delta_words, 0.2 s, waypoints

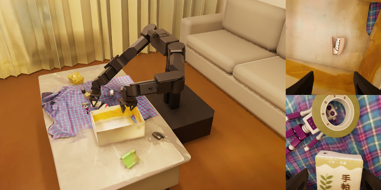R -365 1177 1609, -15 97 -16, 4 17 98, 70. L -102 1023 1324, -15 99 9, 87 9 49, 53. Base. Camera 1200, 0 56 83, 100 0 0

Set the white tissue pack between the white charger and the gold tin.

R right 1 down 2 tipaway 0 close 5 L right 0 tipaway 0 open 1 B500500500
